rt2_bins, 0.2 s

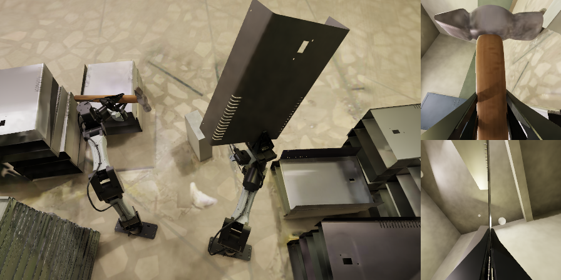R 231 -256 651, 9 6 99, -79 -60 11, 2. L 462 365 396, 88 -48 -1, -15 -26 -95, 39. Camera -258 -193 1364, 52 11 -85, 21 -98 0

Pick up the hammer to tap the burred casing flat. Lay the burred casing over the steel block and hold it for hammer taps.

0 130 129 126 123 129 118 255 128 128 128 128 128 128 255
